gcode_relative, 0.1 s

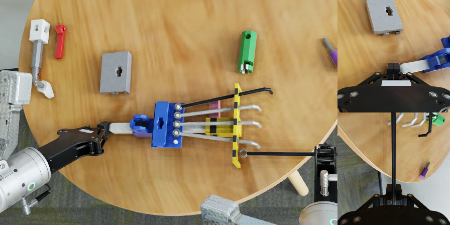R 457 -206 36, 71 1 -70, 70 2 71, 4. L 493 135 15, 59 -35 -72, -21 -94 29, 0. Camera 309 -208 715, 28 31 -91, 10 -95 -29

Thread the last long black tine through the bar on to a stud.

T1 G91 G1 X0.1 Y0.9 Z-0.5 A0.0 B0.0 C0.0 S0.0
